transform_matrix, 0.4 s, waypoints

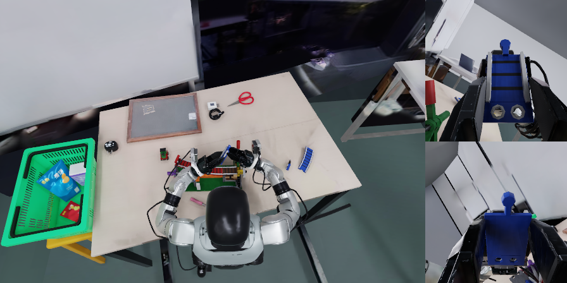R 307 -14 238, 19 88 44, 86 7 -51, 39. L 296 16 224, 31 -84 44, -86 -5 51, 38. Camera -153 31 1095, 51 2 -86, -1 -100 -2
right matrix: 0.480 0.856 0.193 0.307 -0.472 0.067 0.879 -0.014 0.739 -0.513 0.436 0.238; gripper: 0.039
left matrix: 0.406 -0.861 0.307 0.296 0.533 -0.049 -0.844 0.016 0.742 0.507 0.439 0.224; gripper: 0.038

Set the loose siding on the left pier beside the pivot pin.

right matrix: 0.481 0.855 0.194 0.307 -0.472 0.066 0.879 -0.014 0.739 -0.514 0.435 0.238; gripper: 0.000
left matrix: 0.407 -0.861 0.306 0.296 0.533 -0.049 -0.844 0.016 0.742 0.507 0.439 0.224; gripper: 0.000
